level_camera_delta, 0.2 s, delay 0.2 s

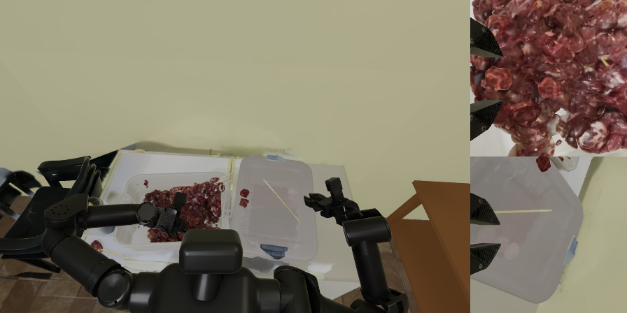R 349 946 527, -31 69 65, 90 0 43, 24. L -224 1141 449, 4 98 19, 97 0 -23, 57. Camera 1265, 2 78 62, 100 -3 0

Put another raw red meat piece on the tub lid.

R500500500500500500501 L501530498500500500501
